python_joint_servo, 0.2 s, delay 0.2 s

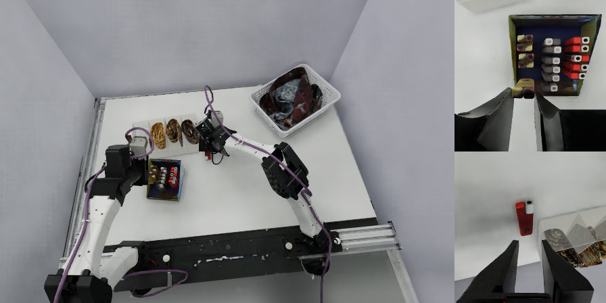R joints 42 126 97 -22 16 39, 425 47 55, 63 20 -75, -4 97 22, 32. L joints -7 60 49 -38 2 2, 272 270 157, 66 -11 -74, -16 -99 1, 23. Camera -128 -1 987, 48 -3 -87, -9 -100 -2
right.servo_j([0.740, 2.201, 1.692, -0.377, 0.284, 0.683])
right.gripper.move(0.032)
left.servo_j([-0.115, 1.040, 0.864, -0.664, 0.040, 0.032])
left.gripper.move(0.023)

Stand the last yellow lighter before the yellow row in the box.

right.servo_j([0.739, 2.250, 1.626, -0.263, 0.281, 0.686])
right.gripper.move(0.033)
left.servo_j([-0.125, 1.075, 0.619, -0.348, 0.028, 0.030])
left.gripper.move(0.012)
